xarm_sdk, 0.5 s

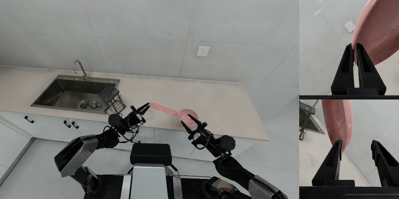R 238 -162 362, 73 66 19, 42 -64 64, 38. L 313 22 374, 64 -73 25, -50 -63 -59, 5. Camera -97 -12 903, 64 4 -76, 4 -100 -2
right.set_servo_cartesian([238.3, -162.4, 361.5, 73.7, -47.9, 144.4])
right.set_gripper_position(351)
left.set_servo_cartesian([313.2, 21.5, 373.9, -67.3, -50.1, -156.8])
left.set_gripper_position(43)

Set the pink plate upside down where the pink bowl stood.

right.set_servo_cartesian([279.4, -121.0, 362.1, 74.2, -50.0, 143.6])
right.set_gripper_position(361)
left.set_servo_cartesian([313.2, 21.5, 373.9, -67.2, -50.1, -156.8])
left.set_gripper_position(0)
